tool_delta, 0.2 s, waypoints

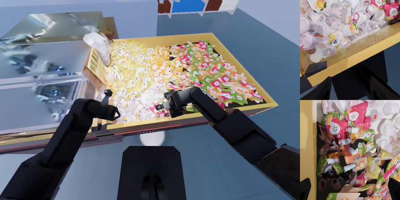R 129 526 264, -5 96 29, -29 -29 91, 99. L -185 482 186, 32 93 16, 93 -27 -25, 50. Base. Camera 747, 1 87 50, 100 -1 0

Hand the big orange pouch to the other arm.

R500500500 L500500500500500500501 B510498498
